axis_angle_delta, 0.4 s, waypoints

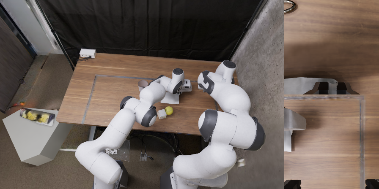R 524 -401 249, 1 -1 -100, 0 -100 1, 74. L 632 -230 28, 0 -22 -98, 0 -98 22, 8. Camera -122 29 1237, 51 3 -86, 8 -100 1

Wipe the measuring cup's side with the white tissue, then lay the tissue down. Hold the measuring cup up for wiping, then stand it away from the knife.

right position: -0.1 -0.1 0.1; rotation: 0.92 0.38 -0.13 0.9; gripper: 7.6
left position: 0.2 -0.2 -0.2; rotation: 0.71 0.02 0.70 0.4; gripper: 0.0
